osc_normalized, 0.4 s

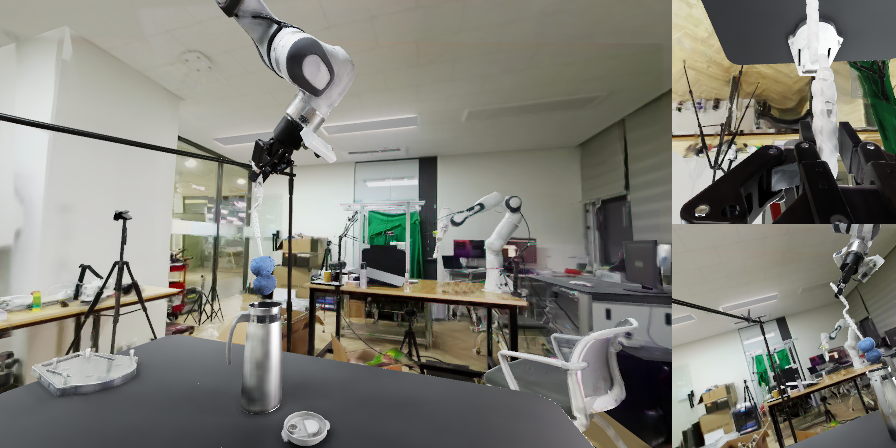R 617 125 546, -1 68 -73, -100 -2 -1, 21. Camera 94 -334 383, 91 41 7, 41 -91 2

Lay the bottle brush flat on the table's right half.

[-0.217, -0.256, -0.143, -0.395, -0.085, 0.035, 0.99]
